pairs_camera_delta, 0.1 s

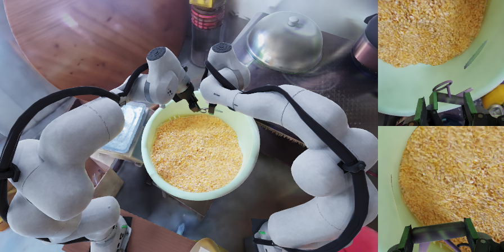R 115 -90 1017, 1 52 86, -27 83 -50, 68. L 35 -94 956, 40 40 82, -24 -82 51, 52. Camera 1528, -1 -52 -85

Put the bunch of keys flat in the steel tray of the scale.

R: position x=+0 y=+0 z=+0 rotation rx=+0.0 ry=+0.0 rz=+0.0 grip=-40 | L: position x=+8 y=+7 z=+11 rotation rx=+0.4 ry=-0.1 rz=+0.1 grip=+1
